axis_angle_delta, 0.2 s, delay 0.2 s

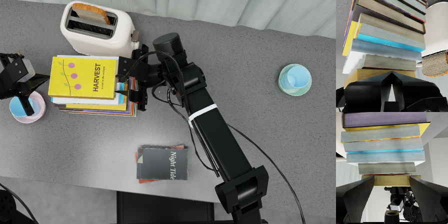R 468 105 248, 1 86 -51, -99 6 8, 60. L 474 304 251, 35 -69 -64, 89 46 0, 0. Camera 310 -9 961, 10 -2 -99, -1 -100 2

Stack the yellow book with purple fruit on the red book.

right position: 0.2 -0.9 -0.2; rotation: 0.93 -0.35 -0.14 0.9; gripper: 6.0
left position: 0.1 0.7 0.0; rotation: -0.99 -0.05 -0.15 2.0
